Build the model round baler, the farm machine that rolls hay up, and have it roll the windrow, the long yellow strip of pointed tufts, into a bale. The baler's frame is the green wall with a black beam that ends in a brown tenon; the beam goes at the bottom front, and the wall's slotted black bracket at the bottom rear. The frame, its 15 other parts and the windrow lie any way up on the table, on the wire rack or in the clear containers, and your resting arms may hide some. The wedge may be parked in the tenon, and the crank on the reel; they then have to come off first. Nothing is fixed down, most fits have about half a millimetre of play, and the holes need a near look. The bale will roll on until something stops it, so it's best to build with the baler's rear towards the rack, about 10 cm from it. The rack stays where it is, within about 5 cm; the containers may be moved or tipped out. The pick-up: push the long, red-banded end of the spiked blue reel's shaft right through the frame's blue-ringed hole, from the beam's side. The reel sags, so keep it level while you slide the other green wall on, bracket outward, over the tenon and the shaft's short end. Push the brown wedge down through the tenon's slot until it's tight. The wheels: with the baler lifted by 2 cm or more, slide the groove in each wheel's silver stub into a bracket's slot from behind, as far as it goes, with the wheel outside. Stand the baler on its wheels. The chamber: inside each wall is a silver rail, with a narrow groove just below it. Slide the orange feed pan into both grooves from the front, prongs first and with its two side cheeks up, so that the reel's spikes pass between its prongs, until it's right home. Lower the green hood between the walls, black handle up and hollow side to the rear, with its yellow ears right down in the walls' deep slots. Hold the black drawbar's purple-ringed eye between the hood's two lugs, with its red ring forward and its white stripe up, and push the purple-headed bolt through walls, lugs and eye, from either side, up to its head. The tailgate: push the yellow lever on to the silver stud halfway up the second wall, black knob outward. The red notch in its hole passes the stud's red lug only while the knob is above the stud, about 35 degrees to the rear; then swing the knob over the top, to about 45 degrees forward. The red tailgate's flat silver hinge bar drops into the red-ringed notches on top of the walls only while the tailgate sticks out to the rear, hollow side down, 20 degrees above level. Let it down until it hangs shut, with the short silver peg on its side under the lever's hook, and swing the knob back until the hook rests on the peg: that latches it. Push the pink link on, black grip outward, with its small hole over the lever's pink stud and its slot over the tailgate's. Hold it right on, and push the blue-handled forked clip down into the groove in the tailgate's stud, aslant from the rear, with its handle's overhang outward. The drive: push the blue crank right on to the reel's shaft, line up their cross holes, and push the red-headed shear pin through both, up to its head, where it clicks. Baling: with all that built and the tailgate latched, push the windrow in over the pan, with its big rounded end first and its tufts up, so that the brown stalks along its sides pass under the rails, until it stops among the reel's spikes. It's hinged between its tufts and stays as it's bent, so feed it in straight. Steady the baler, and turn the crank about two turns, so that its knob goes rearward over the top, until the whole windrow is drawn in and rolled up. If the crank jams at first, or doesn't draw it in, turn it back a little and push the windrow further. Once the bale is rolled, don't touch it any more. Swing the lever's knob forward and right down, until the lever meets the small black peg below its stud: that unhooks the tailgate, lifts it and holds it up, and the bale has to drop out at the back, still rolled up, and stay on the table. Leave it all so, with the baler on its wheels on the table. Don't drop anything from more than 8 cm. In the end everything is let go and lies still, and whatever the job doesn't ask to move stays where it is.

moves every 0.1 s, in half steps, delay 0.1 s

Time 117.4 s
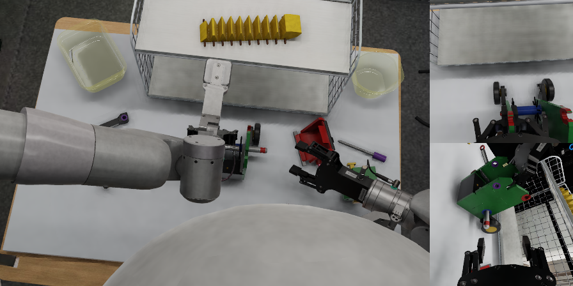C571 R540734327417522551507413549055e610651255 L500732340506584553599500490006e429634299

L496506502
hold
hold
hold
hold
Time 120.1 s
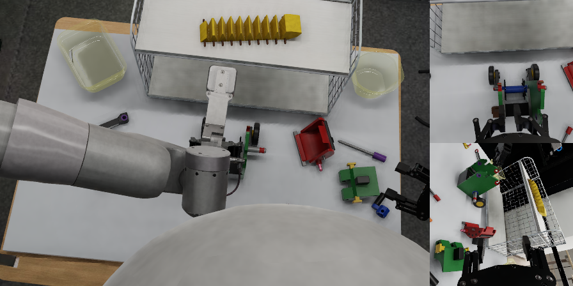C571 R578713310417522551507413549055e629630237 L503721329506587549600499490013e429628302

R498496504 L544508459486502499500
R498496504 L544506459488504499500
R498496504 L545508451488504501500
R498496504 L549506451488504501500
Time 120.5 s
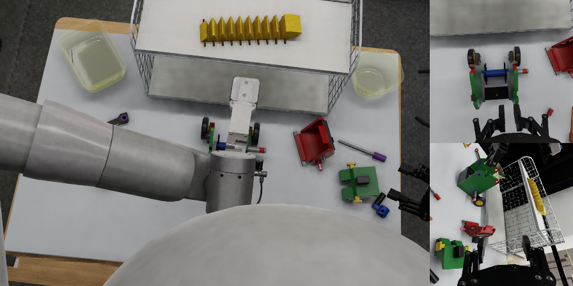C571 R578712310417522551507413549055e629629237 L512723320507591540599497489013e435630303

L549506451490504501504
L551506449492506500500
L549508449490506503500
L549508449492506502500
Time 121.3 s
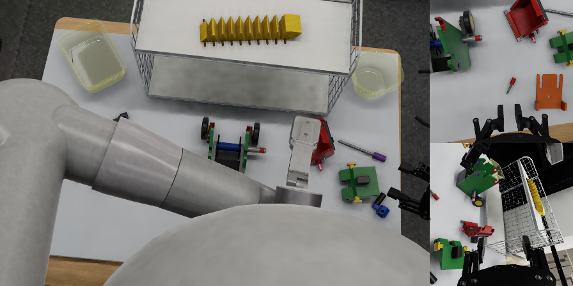C571 R578712311417522551507413549055e629629237 L532725301507596528598498481016e455637302

L547516449496510504500e547536475
L539524452498506504500e540544470
L535528452
L530526458
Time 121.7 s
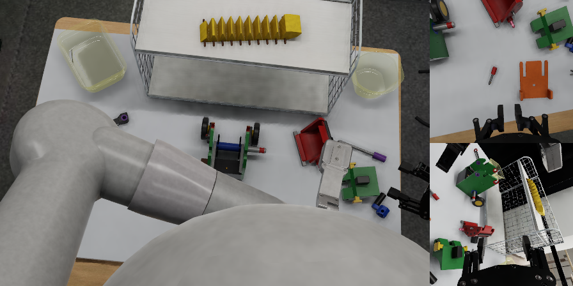C571 R578712311417522551507413549055e629629237 L541728292507596526597500476016e464643298

L522522469
L511514481
L503516486
L501520488
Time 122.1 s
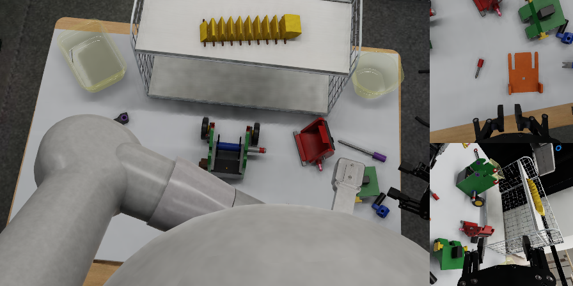C571 R578712311417522551507413549055e629629237 L545732287507596526597500476016e469647294

L503520486e501522482
L503518490e499522484
Re501494510 L501516488
Re501494510 L502512492
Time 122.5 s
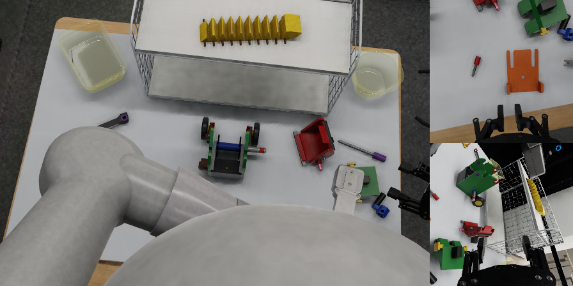C571 R578712310417522551507413549055e629629237 L546735285506596526597500476016e470649292

L503512490
L501514490
R500504496 L502512492
L500506496
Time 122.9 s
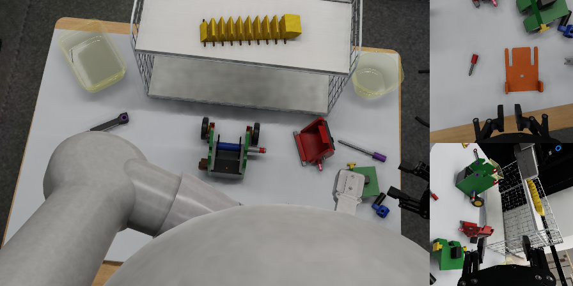C571 R578712311417522551507413549055e629628238 L547737284506596526597500476016e471651291

L500504498
hold
hold
L500502496
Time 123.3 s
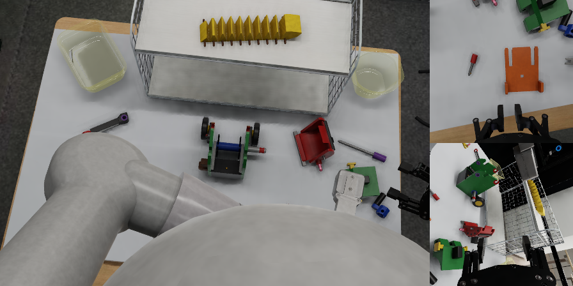C571 R578712310417522551507413549055e629628238 L547738284506596526597500476016e471651290

L500502496
hold
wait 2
L500512504
L500524506
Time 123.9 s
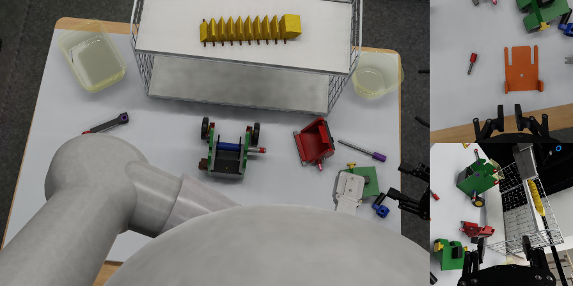C571 R578712310417522551507413549055e629628238 L547738284506596526597500476016e471651290

L501542510
L501554514
L499554512
L500548508
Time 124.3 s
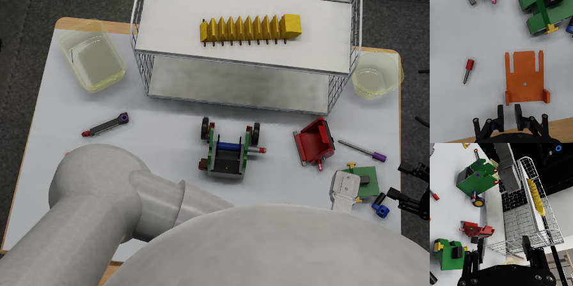C571 R578712310417522551507413549055e629628238 L547747286507596527597500475016e472654287

L502536504
L500526502
L500512500498500500484
L500504500498500500484
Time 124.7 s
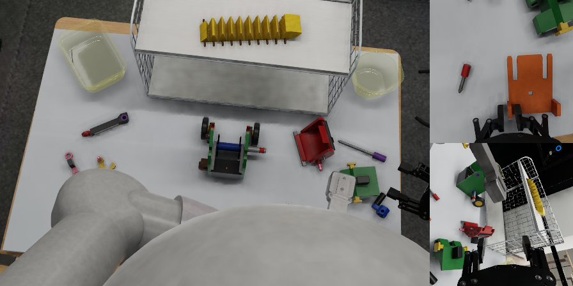C571 R578712310417522551507413549055e629628238 L547753288506596526597500476013e471659282

L500500500498500500492
hold
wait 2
L500492500
L500484500
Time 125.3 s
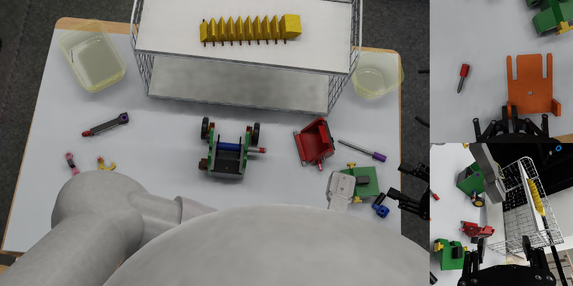C571 R578712310417522551507413549055e629628238 L548753287506597525597500476005e471659282

L500460502
L500440502
L504458504
L504486504
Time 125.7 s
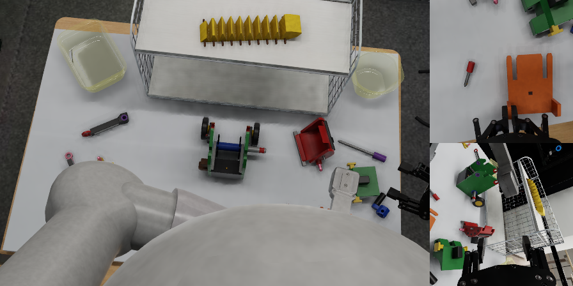C571 R578712310417522551507413549055e629629238 L547746287506597525597500475005e470658285

hold
hold
R479516511496500500500 L484498505
R455534523492500500500 L470498508
R455530517492498500500 L472498508
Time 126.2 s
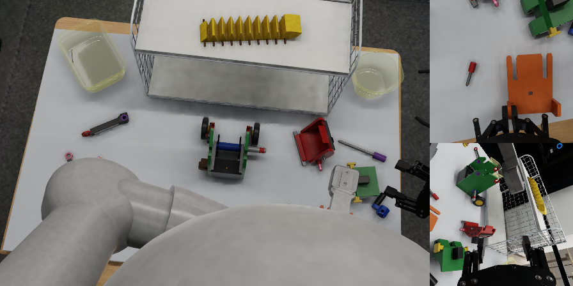C571 R576714312417523551508414551055e629630240 L546745288506597525597500475005e468657286

R455530517492498500489 L466498506
R453536521492500498489 L456496507
R439542524492500500492 L445498511
R463526512 L466498506
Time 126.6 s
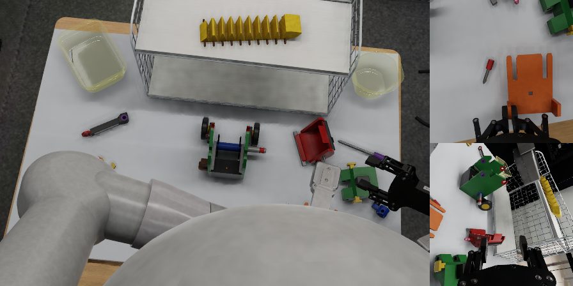C571 R566721317417525550508417555046e625635244 L538745289506597525597500476005e461656288

R463528510494498500483 L460498506
R457538517490500499483 L446496505e453480521
R439542522490498501488 L430498510e443474523
R463526512494498500500 L460498508
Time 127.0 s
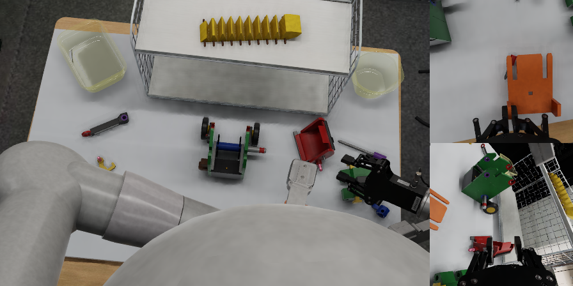C571 R558727321417528549508420560030e621640249 L528744290506597525597500476005e452654291

R463528512494498500490 L458498506
R457538519492500498490 L446496505500496498497
R437542522490498501493e461542520 L428498510502494500497
R461526510494498500500e474528507 L460498504e475474515
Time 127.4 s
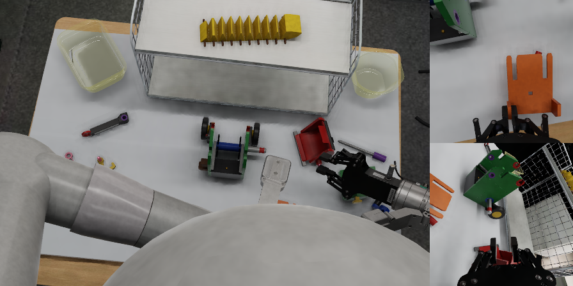C571 R549734325417531547508423564020e616645254 L518744292506597525597500477005e443651293

R463526512492500502500 L460498506502496500497e479472517
R457536519490500501500 L449494515504496500497
R439536522490498501500 L435498514502494500497
R459524512492500500500 L458498506
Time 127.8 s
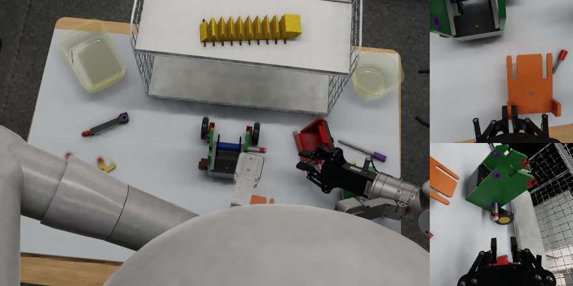C571 R541740328417533545508427568019e609651257 L508744293505596527598500481005e436647294

R467518510492500500500 L467496512502494500497
R471520512492500498500 L469496516502494500497e482478507
R467518512494498500500 L467498518502494500497e482476509
R475514511494500500500 L475496515
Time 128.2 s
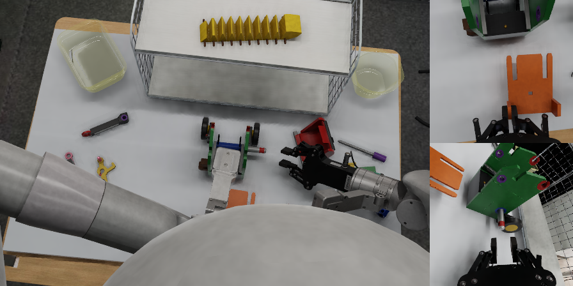C571 R534744331417535543508431572019e603654260 L500743296504596528599500485005e430644294

R480510509 L480498509502496500497
R488504505 L487498511
R496502502 L493498512502498500497
L495498512502498500497e505486510
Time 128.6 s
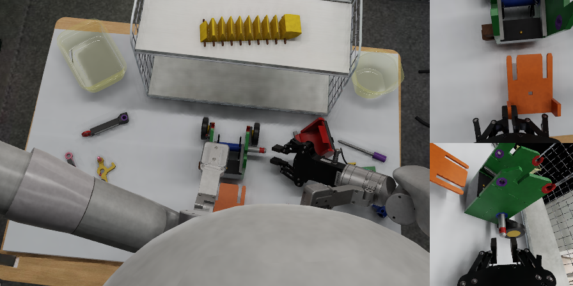C571 R531745332417536543508433573019e600656262 L497743298503596529599500487005e427641295

L497500512502496498497e507484512
L497498516
L495498514
L497500510500498500497
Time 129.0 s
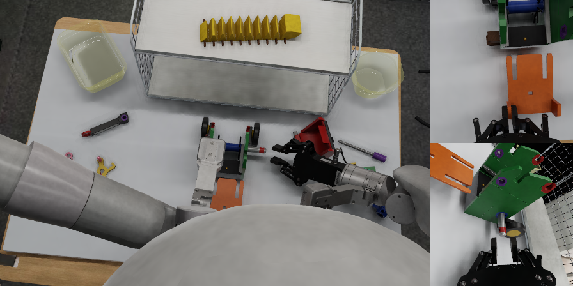C571 R531746333417536543508433573019e600656262 L496743300504595530599499489005e428639296

L498500506
hold
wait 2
R492504504
R484508509
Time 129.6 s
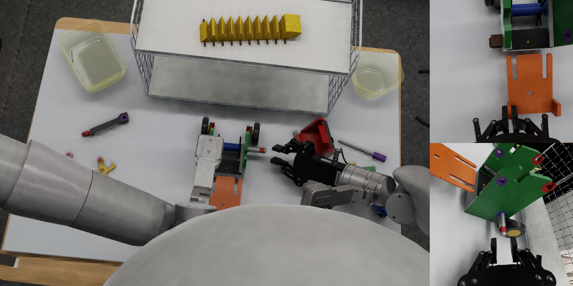C571 R531746333417537543508433573019e599656262 L496743301503595530599500490005e427639296

R484504507
R486504505
R488506507
R484506507
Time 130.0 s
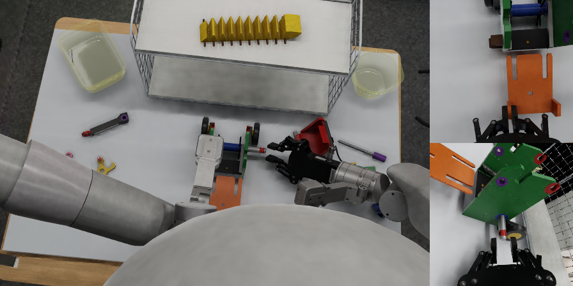C571 R528747334417537543508433573019e597657263 L496743301503595530599500490005e427639296

R484504505
R486504505
R488506507
R490504505
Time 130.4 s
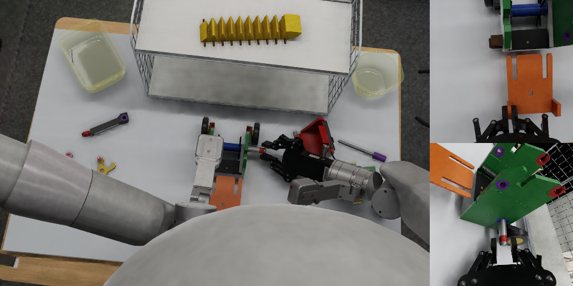C571 R525748335417536543508433573019e594658264 L496743301503595530599500490005e427639296

R494502502500498500480
R498500500500498500480
R500500500500500500490
R500500500500500500490
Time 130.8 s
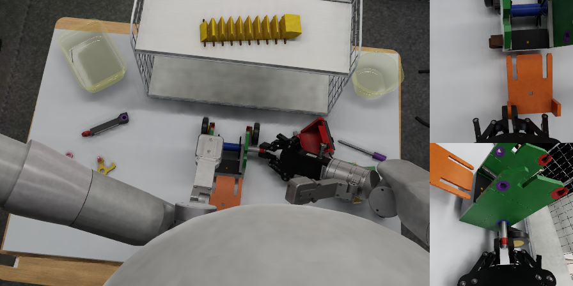C571 R524749336417536542508433574011e592659264 L496743301503595530599500490005e427639296

R500500500500500500490
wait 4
L500502504502500500497
L500502506
L500502508
L503502510
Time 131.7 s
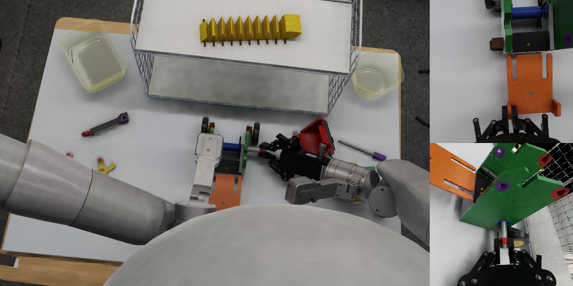C571 R524749336417536542508433574011e592659264 L495743302503595530599500490005e428639296

L502500508
L503498510e510492507
L503500510e511492509
L501500510
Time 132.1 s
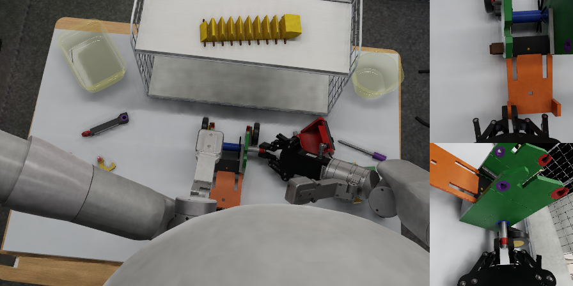C571 R524749336417536542508433574011e592659264 L496743304504595530599499490005e428638297

L500500504
hold
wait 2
L502500508
L503500514
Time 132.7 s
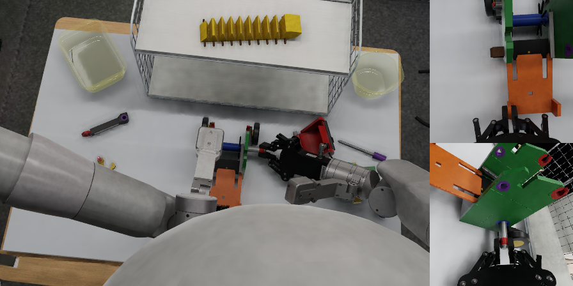C571 R524749336417536542508433574011e592659264 L496743305503595530599500490005e428637298

L503498514
L503498512
L503500512
L503500514
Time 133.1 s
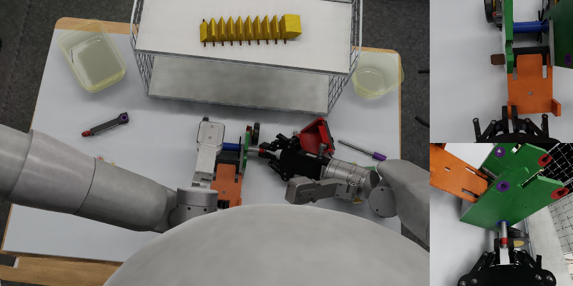C571 R524749336417536542508433574011e592659264 L496743308503595531599500490005e429637298

L503500512502498500497
L502498506
hold
hold
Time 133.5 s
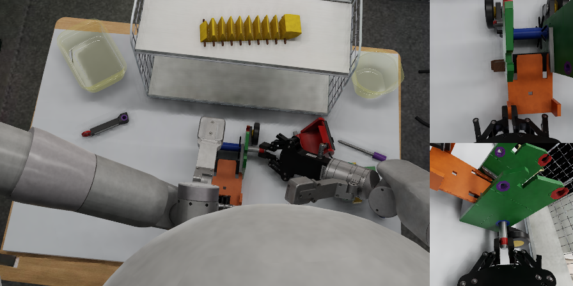C571 R524749336417536542508433574011e592659264 L496743310503595531600500490005e429636298

hold
L501500512
L503498522
L504498532
L504498532
L503498522e494506494
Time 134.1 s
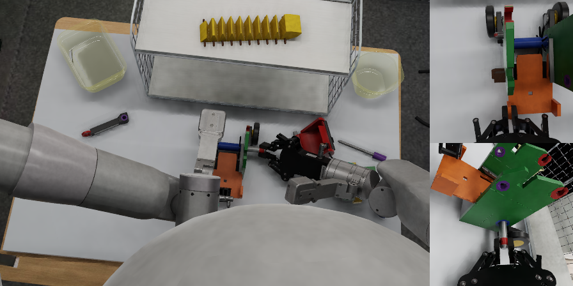C571 R524749336417536542508433574011e592659264 L497743314503595531600500491005e429636298

L503500516e492510492
L501500516
L501500516
L501500514
